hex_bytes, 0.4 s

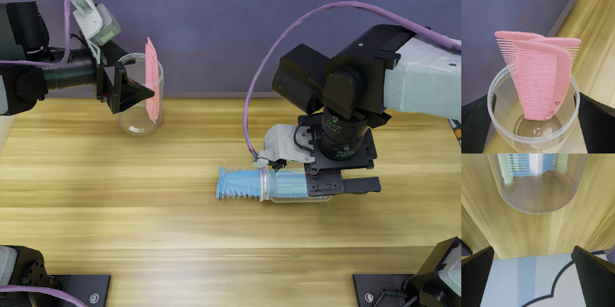R 205 463 263, 16 98 10, -1 -9 100, 86. L -173 424 439, 80 30 51, 50 13 -86, 85. Camera 572, 0 85 53, 100 0 0

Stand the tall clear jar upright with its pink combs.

8008008008008008000137B67F47ED83C9507937C4
